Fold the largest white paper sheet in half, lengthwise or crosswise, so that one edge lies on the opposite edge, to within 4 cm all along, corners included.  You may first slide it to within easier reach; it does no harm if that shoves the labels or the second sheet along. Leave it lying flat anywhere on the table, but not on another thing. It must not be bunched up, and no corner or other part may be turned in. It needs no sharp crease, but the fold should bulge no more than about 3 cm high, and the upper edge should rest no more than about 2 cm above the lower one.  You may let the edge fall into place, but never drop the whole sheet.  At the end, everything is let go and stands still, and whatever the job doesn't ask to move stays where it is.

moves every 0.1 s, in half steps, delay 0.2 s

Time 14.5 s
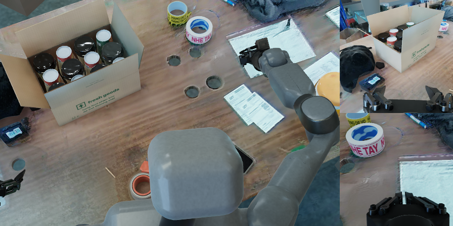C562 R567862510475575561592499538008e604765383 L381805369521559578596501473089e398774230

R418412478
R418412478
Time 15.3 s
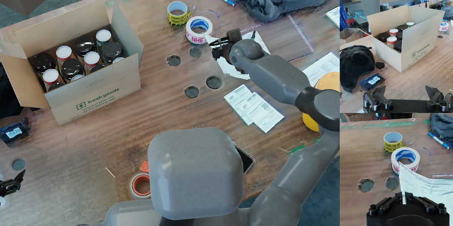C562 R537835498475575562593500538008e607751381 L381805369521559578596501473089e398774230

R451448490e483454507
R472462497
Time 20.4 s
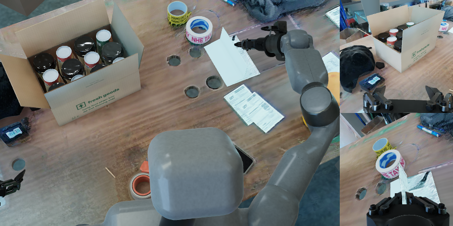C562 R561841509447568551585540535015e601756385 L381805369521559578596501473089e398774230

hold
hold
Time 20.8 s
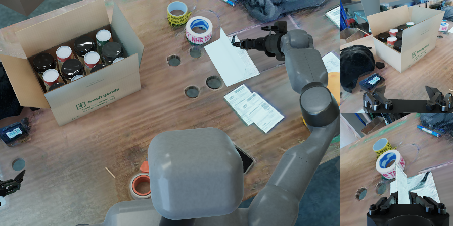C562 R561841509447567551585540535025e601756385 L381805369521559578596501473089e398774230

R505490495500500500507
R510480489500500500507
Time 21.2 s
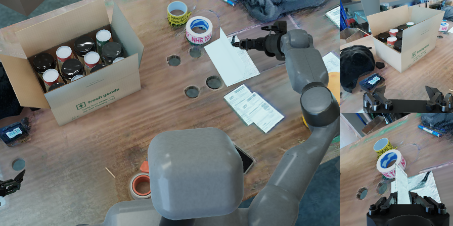C562 R561840508446568551584540535029e602755384 L381805369521559578596501473089e398774230

R526440468506500489524
R522440467509500485516e544434455
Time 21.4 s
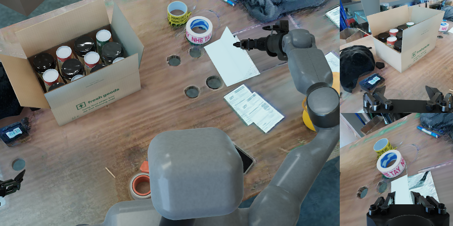C562 R563837506448568551585538535040e606752382 L381805369521559578596501473089e398774230

R514444468509500483510e536436457
R509452469509500481500
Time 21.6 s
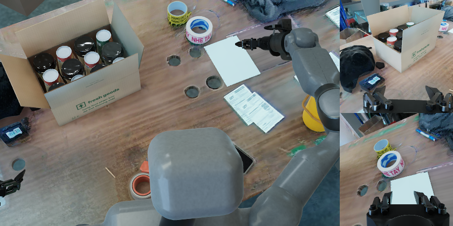C562 R565832503452570553587533536054e610747378 L381805369521559578596501473089e398774230

R503464480506500487500
R500478486503500492500
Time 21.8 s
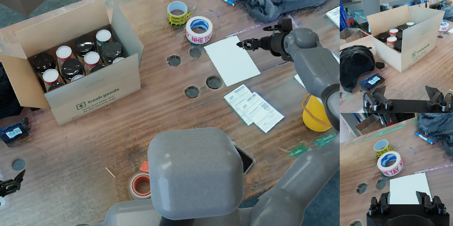C562 R566827500457571555589526537060e614741374 L381805369521559578596501473089e398774230

R503490494
R501496496e498486498
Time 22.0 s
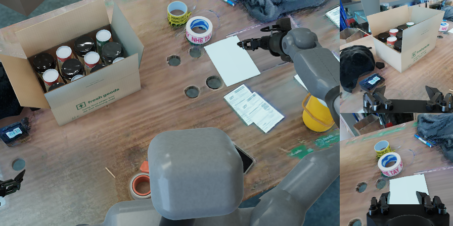C562 R566824498459572556590522537060e616739372 L381805369521559578596501473089e398774230

Re496488499
hold
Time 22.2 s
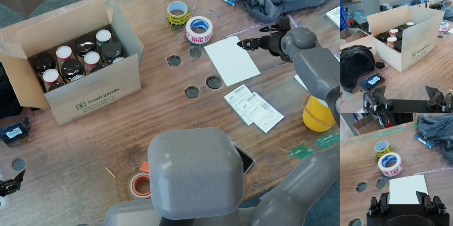C562 R566824498460572557591521537060e616738371 L381805369521559578596501473089e398774230

R496498501
hold
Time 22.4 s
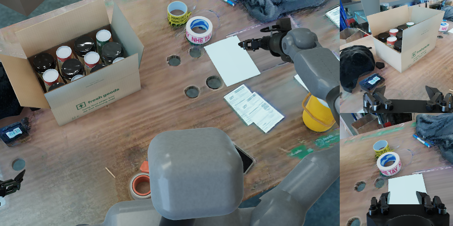C562 R567824498461573557591520537060e616737371 L381805369521559578596501473089e398774230

hold
hold
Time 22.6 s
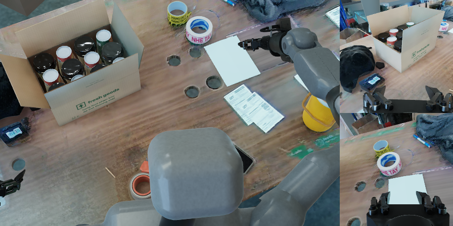C562 R567824498461573557591520537060e615737371 L381805369521559578596501473089e398774230

hold
hold
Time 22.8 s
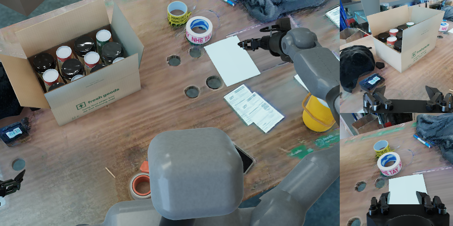C562 R567824498461572557591520537060e615737371 L381805369521559578596501473089e398774230

hold
hold
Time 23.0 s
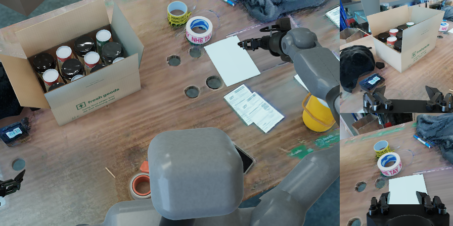C562 R567823498461572557591520537060e615737371 L381805369521559578596501473089e398774230

hold
hold
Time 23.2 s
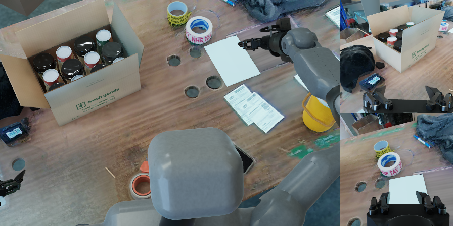C562 R567823498461572557591520537060e615737371 L381805369521559578596501473089e398774230

hold
hold
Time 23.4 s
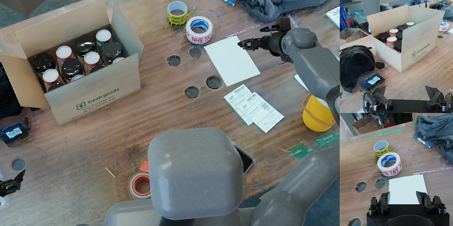C562 R567823498461572557591520537060e615737371 L381805369521559578596501473089e398774230

hold
hold
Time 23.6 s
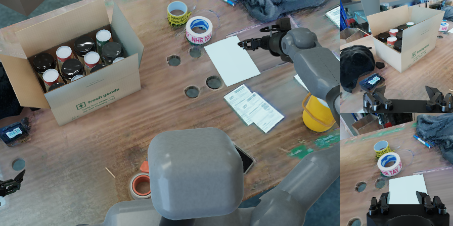C562 R567823498461572557591520537060e615737371 L381805369521559578596501473089e398774230

hold
hold
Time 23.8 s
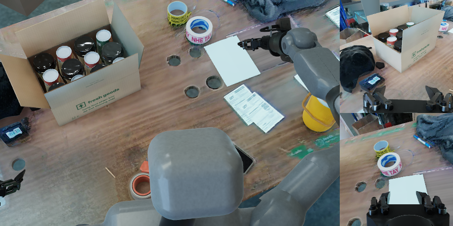C562 R567823498461572557591520537060e615737371 L381805369521559578596501473089e398774230

done
